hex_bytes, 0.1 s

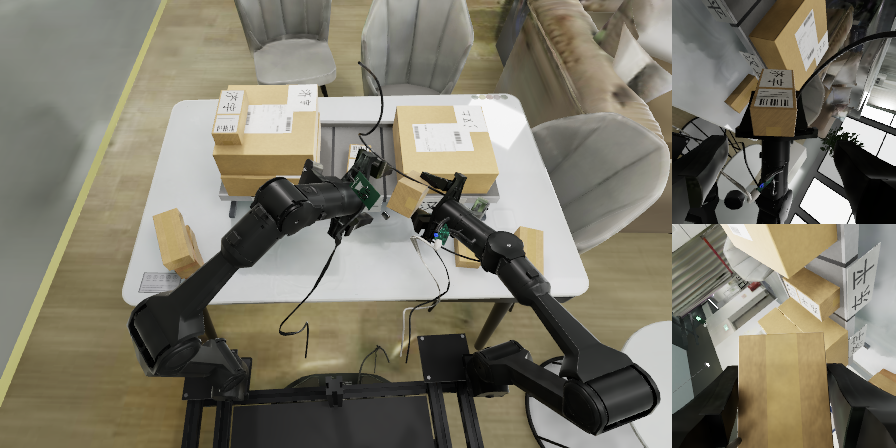R 176 663 458, -53 28 80, -35 79 -51, 60. L 67 552 378, 65 59 48, 36 -79 49, 83. Camera 954, -1 87 50, 100 1 0

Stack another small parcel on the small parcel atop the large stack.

8008008008008008006978008008008058077FB000
